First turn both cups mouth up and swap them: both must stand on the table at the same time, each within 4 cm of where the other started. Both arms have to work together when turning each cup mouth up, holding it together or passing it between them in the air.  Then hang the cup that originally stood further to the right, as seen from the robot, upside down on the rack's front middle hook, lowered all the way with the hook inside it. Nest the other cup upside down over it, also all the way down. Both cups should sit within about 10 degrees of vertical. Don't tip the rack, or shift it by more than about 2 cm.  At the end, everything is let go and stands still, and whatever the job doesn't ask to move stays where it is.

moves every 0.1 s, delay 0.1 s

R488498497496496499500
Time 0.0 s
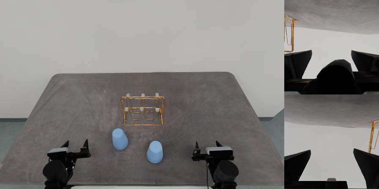C549 R574674319505528596400505504089 L422672321500525597401510498088

R475496495493492498500
R467492492490488497500
R467491491489488497500
R478494493492493498500
R478494493492493498500
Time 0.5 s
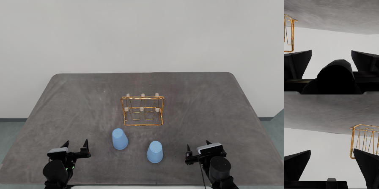C549 R560672316489542590402509484089 L422672321500525597401510498088

R472492492491491498500
R474491493492492499500
R474492492492493499500
R470491492491491498500
R473491493492491498500
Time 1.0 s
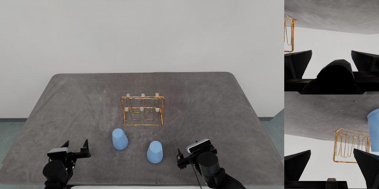C549 R546669312477555580406510466089 L422672321500525597401510498088

R473492493492491498500
R468493491490489498500
R472493493492491499500
R474494494491491499500
R474496494491490498500
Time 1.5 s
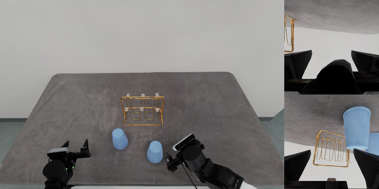C549 R533667309468567567413508452089 L422672321500525597401510498088

R476496494492490498500
R480498495492491498500
R483498497493491498500
R485499498493491498500
R487499498495492498500
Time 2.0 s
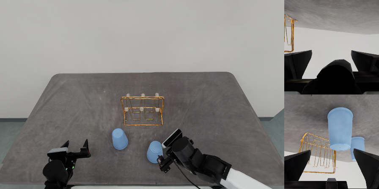C549 R523667307462576552421503438089 L422672321500525597401510498088

R492499499497495499500
R494500500497496499500
R494501501497496499500
R493502501496495499500
R492502501496495499500
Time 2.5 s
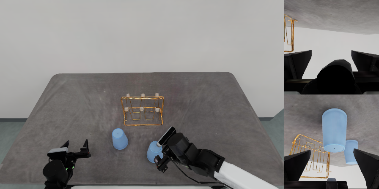C549 R520668307460580545426501433089 L422672321500525597401510498088

R493501501497495500500
R496500501498497500500
R498498501
R498497501
R499498501
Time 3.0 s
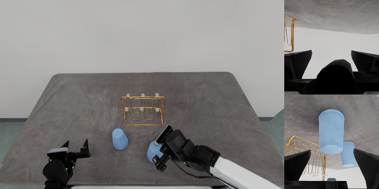C549 R519669308459582541429499430089 L422672321500525597401510498088

R499498501
hold
hold
hold
hold
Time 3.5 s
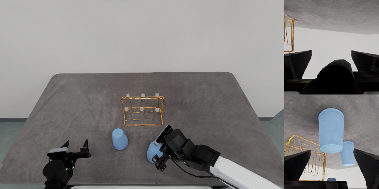C549 R519668308459582541429499430088 L422672321500525597401510498088

R495509505
R491517509
R490519510
R491515509
R492511508
R494510506
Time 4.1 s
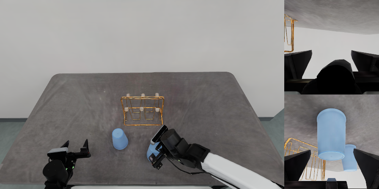C549 R515675312459582540429499430088 L422672321500525597401510498088

R495509505
R496508504
R496507504500501501500
R497507503
R497508503
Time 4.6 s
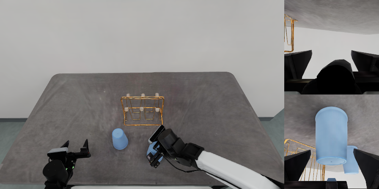C549 R513679314459582541429499430088 L422672321500525597401510498088

R498506502
R499503501
hold
hold
hold
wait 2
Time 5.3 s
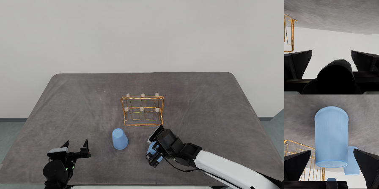C549 R513680314459581541429499430088 L422672321500525597401510498088

hold
hold
hold
R500501500500500500460
R500501500500500500460
R500500500500500500460
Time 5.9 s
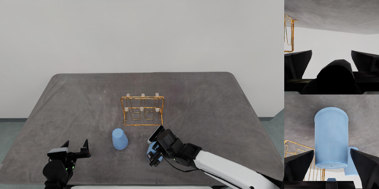C549 R513680314459581541429499430063 L422672321500525597401510498088

R500500500500500500460
R500500500500500500460
R500500500500500500460
R500490500 L507497500499501496500
R500480500 L514494500498502492500
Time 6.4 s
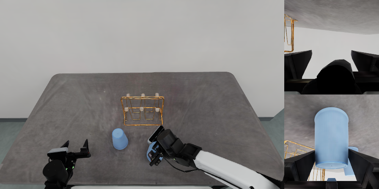C549 R513680314459582540429499430063 L423673321501526597401511498088

R499476501499503505490 L518490500497503488500
R499479501498505509490 L517488500498503486500
R499483501496507514490 L519488500497503484500
R497482502495508517490 L521487500496503484500
R496483503495509519490 L522486499497503484500
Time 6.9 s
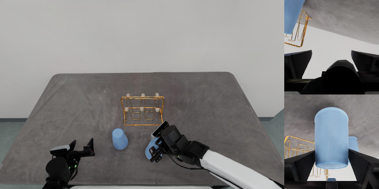C549 R513671315450576541424485437063 L433669321514530594406533504088

R495483504495509519490 L522486499497503484500
R494483505495509519490 L523486499497503483500
R493482506495509519490 L523484500497503483500
R493483507495509519490 L524483500497503483500
R494483508496509520490 L525483500497503483500
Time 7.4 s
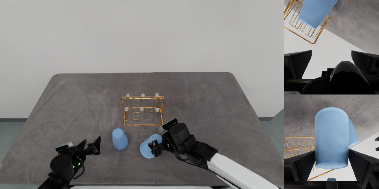C549 R511664317437564544424458451063 L445663320529530591417555508088

R493483509496509520490 L525483500497503483500
R493482509496508520490 L524482501497503483500
R492482509496508520490 L524482501497503483500
R493482509496509520490 L525482501497503483500
R493483510496509520490 L525483501497503484500
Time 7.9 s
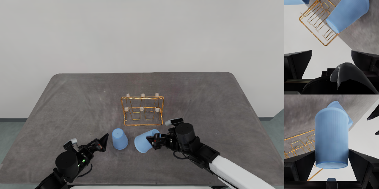C549 R508659321427547550434433466063 L457658319543527586434575509088

R493483511496509520490 L524482501498503483500
R493483511496509519490 L524483502498503483500
R494483510496509519490 L524483502497503483500
R494484510496510520490 L523483502497504483500
R494485511496510520490 L522483502497504483500
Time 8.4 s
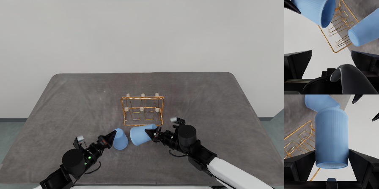C549 R506654325424529558453414481063 L468652319554520582455589507088

R495484511496510520490 L522484502497505483500
R495483510496510520490 L521485503498505483500
R496485509496510520490 L520486503498505483500
R497486509496509518490 L517488503498504484500
R498489507498506513490 L511492502498503489500
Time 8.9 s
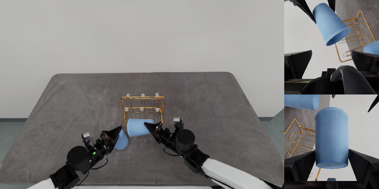C549 R504649329427512567477403494063 L477648321563510577480598504088

R498490505498506512490 L509494502498503491500
R498492504498506511490 L509496502498503491500
R499492504498506511490 L509496502498503491500
R500493503499504508490 L506496502499502494500
R499493503499504508490 L506496503500502494500
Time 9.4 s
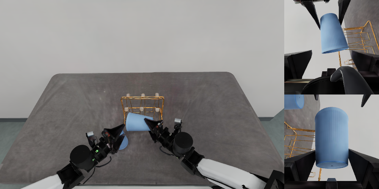C549 R503647331431504573493400499063 L481646321567504574493600501088

R499493503498505509490 L507498504499503493500
R499493504498505509490 L507498504499503493500
R500494503499503506490 L504497502500502495500
R500496501 L502497501
R500496500
